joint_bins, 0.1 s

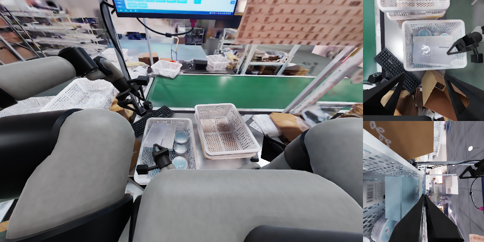R joints -9 15 -96 -106 -72 65 5, 324 184 210, 84 52 -15, 18 0 98, 3. L joints -20 91 -1 -129 28 23 -81, 454 253 370, -1 -41 -91, -100 0 1, 89. Torso joints 703. Base. Camera 64 62 672, 69 -1 -73, 0 -100 2

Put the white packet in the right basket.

121 134 126 116 128 130 124 0 128 128 128 128 128 128 128 252 128 128 128 128
